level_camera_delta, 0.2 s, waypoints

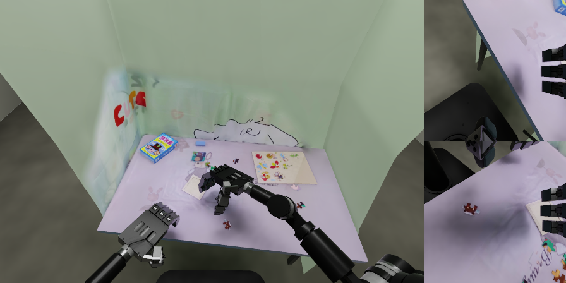R 20 778 414, -15 89 -44, 12 -42 -90, 114, tips -111 -40 144, -161 -174 131, -136 -195 131, -110 -215 123. L -188 805 255, -19 97 -12, -13 9 99, 114, tips -112 41 144, -161 174 130, -135 196 130, -109 215 121. Base. Camera 886, 0 71 71, 100 -1 0

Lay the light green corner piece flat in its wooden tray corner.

R500500500500500500500t499500500i501501500m500500500 L500500500500500500500t500500500i500500500m500500500r500500500 B510501500
